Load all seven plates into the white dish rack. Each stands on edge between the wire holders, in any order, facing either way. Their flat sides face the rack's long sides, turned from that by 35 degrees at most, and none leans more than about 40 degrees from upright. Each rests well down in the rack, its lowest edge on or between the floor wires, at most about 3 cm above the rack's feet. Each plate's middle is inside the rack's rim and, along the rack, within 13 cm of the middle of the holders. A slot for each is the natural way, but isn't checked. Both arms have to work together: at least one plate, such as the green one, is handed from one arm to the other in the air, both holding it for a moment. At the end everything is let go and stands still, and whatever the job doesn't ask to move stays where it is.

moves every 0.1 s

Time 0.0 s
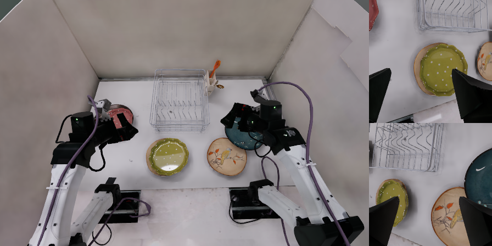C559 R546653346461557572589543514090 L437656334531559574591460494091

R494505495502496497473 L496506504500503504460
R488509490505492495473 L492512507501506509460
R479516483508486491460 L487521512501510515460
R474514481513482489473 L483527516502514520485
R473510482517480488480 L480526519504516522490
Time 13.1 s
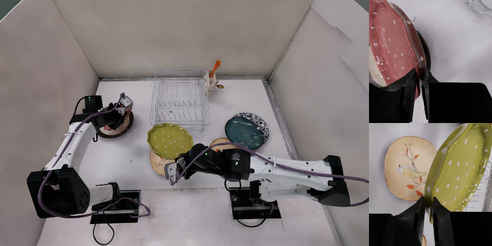C559 R492660309428562531483441579012 L422674361532572562575520438012

R479436539490518531490 L512445531511500482490
R478436539489516532490 L512444531512500482490
R476438540489514532490 L512443530512500482490
R474441542489513532490 L513442530511500481490
R473447544489512530490 L513442529511500482490
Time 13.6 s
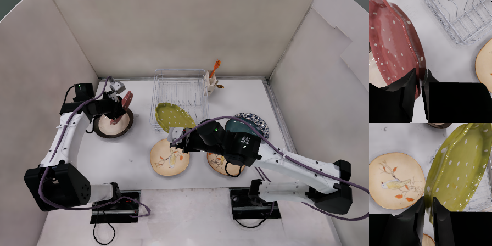C559 R493646322425551541515453587012 L426662365545563563581501441012

R472451546489511529490 L514443529511500482490
R472458535493507526490 L511454524512500487490
R473457537494506527490 L511455524511500486490
R473455540494507528490 L511453524511500486490
R472456535497504526490 L508455525512500489490
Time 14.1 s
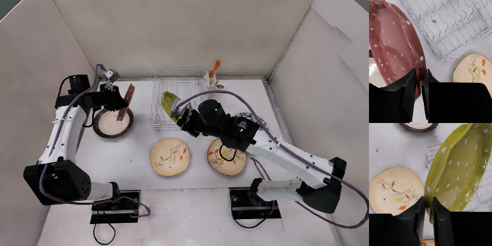C559 R492640335426549547540476588012 L432651369555554564582479447012

R473454542497506527490 L509451526514500488490
R474454545496507528490 L511450524513500486490
R473453551494508530490 L513447526513499483490
R474454557493510530490 L514443529514499482490
R475458556492510530490 L514443529514499482490
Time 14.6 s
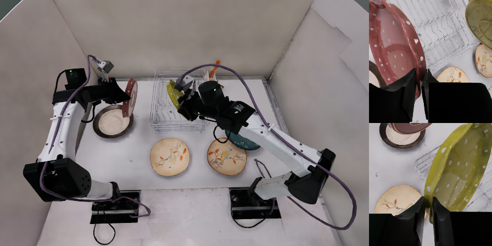C559 R491636348428546552557496582012 L436643371560546565580462453012

R474460553492509530490 L515444528514499481490
R474463550492509530490 L516447526514499481490
R474466548492509530490 L517450524513499481490
R475468546492509530490 L515455523513499482490
R475470544492509530490 L516461521512500483490
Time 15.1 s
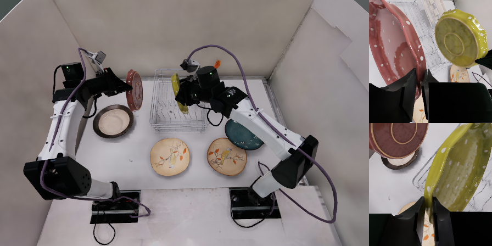C559 R489636365432546557572528563012 L440633376565532569570440462012

R477468535498505526490 L513469517513501489490
R477470532499504525490 L510475515513502493490
R477470530500503525490 L507478513514502496490
R477469530501503524490 L506479513515502498490
R478471530501503523490 L505481512515502500490
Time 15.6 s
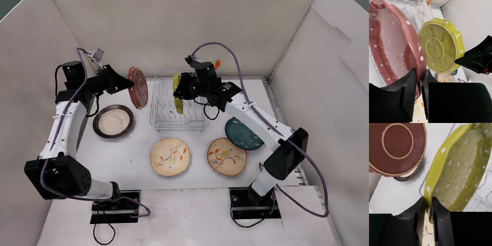C559 R487637371434547558575545549012 L443630377567526570564431465012

R479472527502502522490 L504482512515502501490
R480472525503502521490 L504482511516502502490
R480472524504501520490 L504482511516502503490
R480471523506500519490 L503483510515502503490
R481470523507500519490 L501483510514502503490
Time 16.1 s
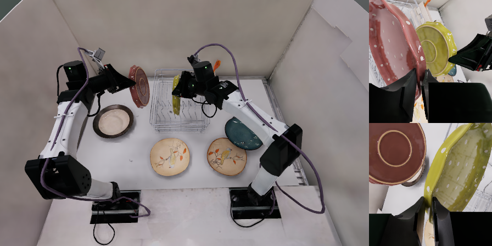C559 R485640374435548559574557535012 L444629378568523570562431462012

R482471524507501519490 L499485509513501503490
R483470522508500517490 L498486508511500502490
R483470521510498516490 L498488507509499502490
R484470519511497514490 L498491505507499502490
R484469519512497513490 L498494503505499502490
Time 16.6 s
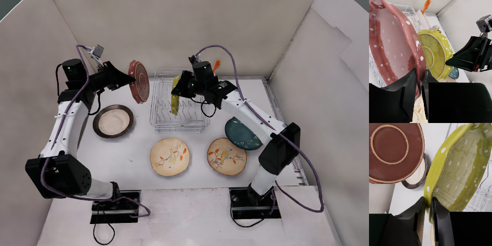C559 R485640375435548559573561530012 L444626380568518571563435456012

R485468518512497513490 L498497502503499501490
R484468518512497513490
R485470517512497512490
R487471514512497511490
R488471511512497510490
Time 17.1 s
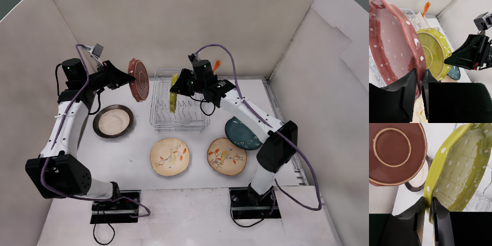C559 R483639378432544559570564532012 L444625381568517571563437455012

R490472509511498509490
R492475508510499508490
R495479507508500506490
R497484506507500504490
R498489504505501503490
